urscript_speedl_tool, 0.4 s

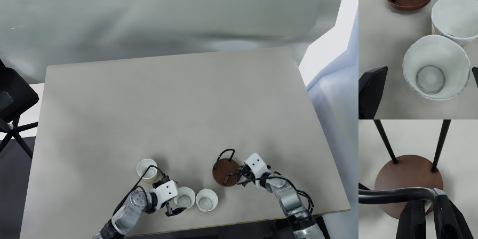R 193 941 305, -52 64 56, 73 0 68, 6. L -17 941 216, 72 65 25, 33 0 -94, 81. Camera 1042, -2 88 47, 100 2 0

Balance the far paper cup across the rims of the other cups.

speedl(in_tool([-0.055, 0.064, -0.047, 0.10, 0.00, -0.05]), a=5) # right
rq_move(255) # right
speedl(in_tool([-0.052, -0.093, -0.094, 0.36, -0.01, -0.31]), a=5) # left
rq_move(0) # left
